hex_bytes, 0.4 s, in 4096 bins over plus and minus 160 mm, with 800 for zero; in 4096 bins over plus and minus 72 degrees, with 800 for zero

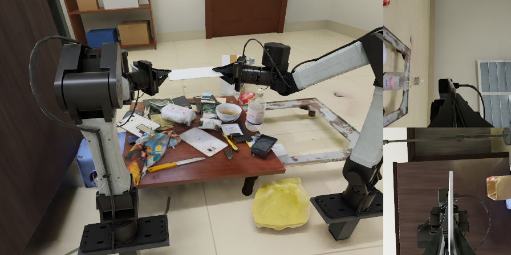R 84 270 778, -93 1 36, 1 100 -1, 10. L -82 275 778, 74 1 67, -1 -100 2, 3. Camera 548, 0 53 85, 100 0 0

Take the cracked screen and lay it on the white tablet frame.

7FC81780B7F67FC808FFF8097F77FB8028027F0FFF
